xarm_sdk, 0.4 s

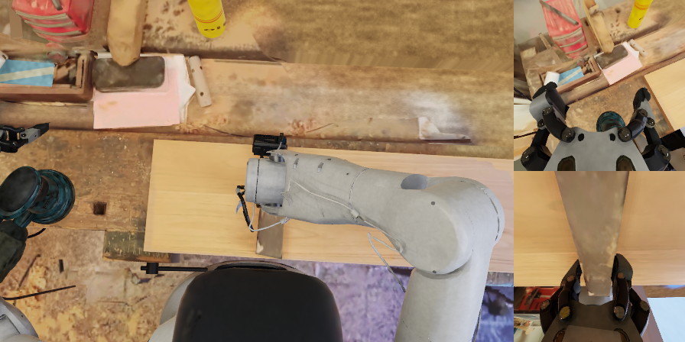R 324 -39 94, 0 0 -100, -2 -100 0, 53. L 456 447 277, 75 -31 -59, -40 -92 -2, 120. Camera 199 -11 1194, 17 1 -99, 4 -100 0
right.set_servo_cartesian([324.2, -38.8, 94.0, 179.9, 0.0, -1.4])
right.set_gripper_position(376)
left.set_servo_cartesian([455.6, 446.7, 277.1, -177.6, -53.8, -25.3])
left.set_gripper_position(850)

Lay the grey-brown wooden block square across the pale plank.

right.set_servo_cartesian([325.3, -39.0, 94.0, 179.9, 0.1, -0.9])
right.set_gripper_position(565)
